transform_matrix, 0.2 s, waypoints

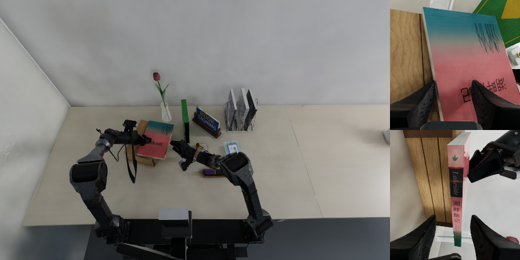R 395 67 92, 50 85 -17, 9 15 99, 47. L 428 220 106, 39 -51 -77, -41 -84 35, 50. Camera -100 -24 1043, 53 -2 -85, -2 -100 1
right matrix: -0.862 0.089 0.499 0.395 0.507 0.146 0.849 0.067 0.003 0.985 -0.172 0.092; gripper: 0.047
left matrix: 0.827 -0.405 0.389 0.428 -0.176 -0.845 -0.506 0.220 0.533 0.350 -0.770 0.106; gripper: 0.050

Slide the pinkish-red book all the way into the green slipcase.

right matrix: -0.862 0.087 0.500 0.395 0.507 0.146 0.849 0.067 0.001 0.985 -0.170 0.092; gripper: 0.048
left matrix: 0.826 -0.403 0.394 0.426 -0.165 -0.841 -0.514 0.215 0.539 0.360 -0.762 0.110
